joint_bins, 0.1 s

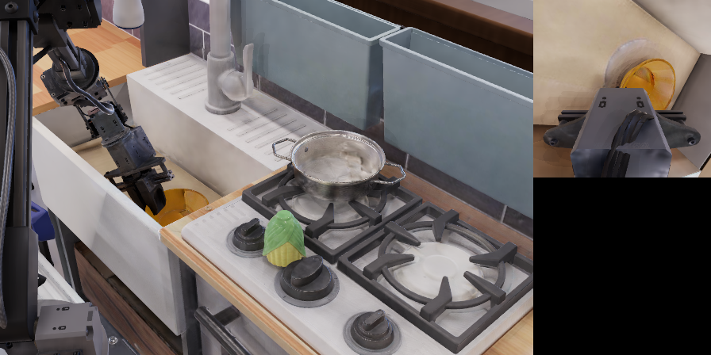R joints 56 53 -10 -25 64 44, 253 279 -81, 19 -43 -89, 41 -78 46, 6. Camera -59 -317 432, 52 62 -58, 77 -64 0

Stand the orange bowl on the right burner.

128 121 132 128 131 125 0
